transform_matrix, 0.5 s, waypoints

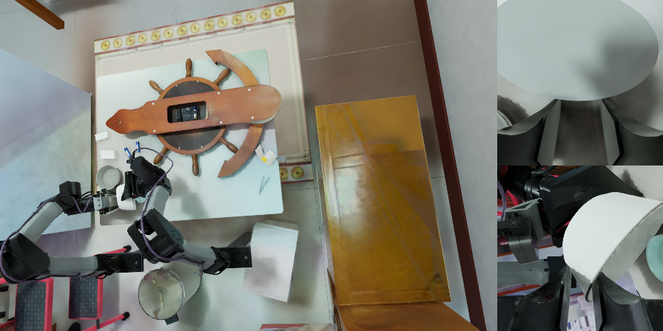R 271 128 107, -15 95 -26, 4 -26 -97, 22. L 262 208 19, 11 -78 -62, -99 -14 1, 44. Camera 231 -523 1059, 12 16 -98, -8 -98 -17
right matrix: 0.987 0.042 -0.153 0.271 0.158 -0.255 0.954 0.128 0.001 -0.966 -0.259 0.107; gripper: 0.022
left matrix: 0.098 -0.990 0.105 0.262 -0.611 -0.143 -0.779 0.208 0.786 0.012 -0.618 0.019; gripper: 0.044

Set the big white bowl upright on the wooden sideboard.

right matrix: 0.989 0.030 -0.145 0.271 0.148 -0.271 0.951 0.128 -0.010 -0.962 -0.272 0.105; gripper: 0.007
left matrix: 0.106 -0.989 0.103 0.261 -0.609 -0.147 -0.780 0.207 0.786 0.020 -0.618 0.019
